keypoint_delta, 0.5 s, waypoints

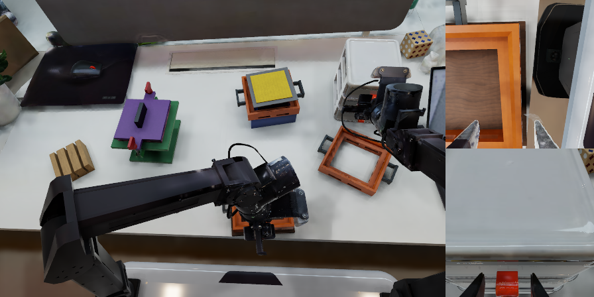R 320 613 460, 15 52 84, 99 -1 -17, 35. L 20 655 175, 17 98 1, 3 0 -100, 37. Camera 742, -9 87 48, 99 11 0

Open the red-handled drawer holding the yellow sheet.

R500498500495498503504497501 L500500501500499494500499503
